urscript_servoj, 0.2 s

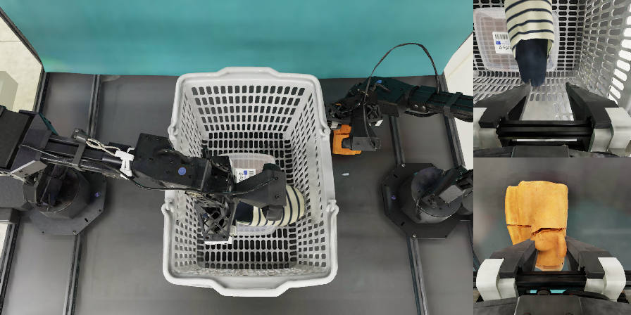R joints -44 -5 42 0 50 -134, 195 -266 56, 3 2 -100, -1 100 2, 27. L joints -12 8 -13 2 86 -12, -83 42 256, 0 -16 -99, -100 0 0, 50. Camera -239 21 953, 35 0 -94, 1 -100 0
servoj([-0.7605, -0.0799, 0.7369, -0.0019, 0.8787, -2.3375]) # right
rq_move(146) # right
servoj([-0.2115, 0.1415, -0.2231, 0.0305, 1.4932, -0.2095]) # left
rq_move(54) # left

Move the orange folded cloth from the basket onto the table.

servoj([-0.7597, -0.0275, 0.7648, -0.0010, 0.8489, -2.3373]) # right
rq_move(255) # right
servoj([-0.2024, 0.1526, -0.2677, 0.0300, 1.5268, -0.2059]) # left
rq_move(55) # left
